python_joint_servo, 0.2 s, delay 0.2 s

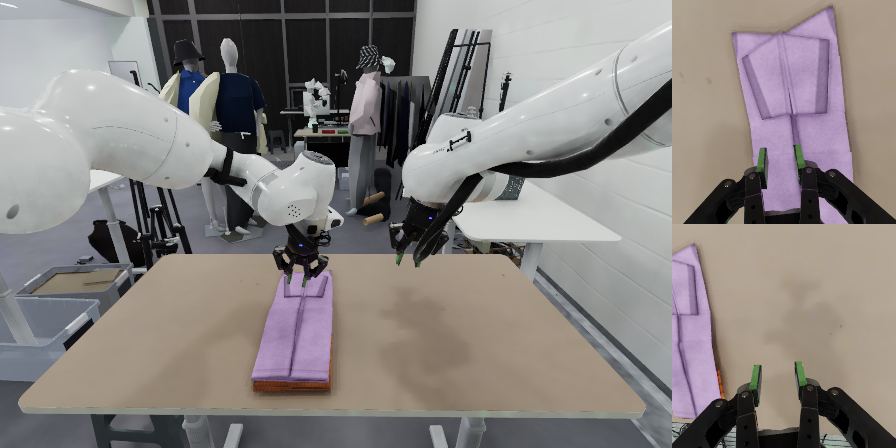R joints 31 -5 -10 -127 7 135 18, 531 -193 167, 17 17 -97, 1 -98 -18, 36. L joints -35 21 -1 -102 19 123 -40, 563 84 88, 18 19 -97, -7 -98 -21, 30. Camera -158 -32 563, 92 2 -40, 1 -100 -1
right.servo_j([0.541, -0.088, -0.173, -2.215, 0.118, 2.353, 0.323])
right.gripper.move(0.036)
left.servo_j([-0.605, 0.358, -0.012, -1.788, 0.324, 2.143, -0.697])
left.gripper.move(0.030)

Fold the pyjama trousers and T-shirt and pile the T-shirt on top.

left.servo_j([-0.456, 0.374, -0.080, -1.730, 0.197, 2.180, -0.079])
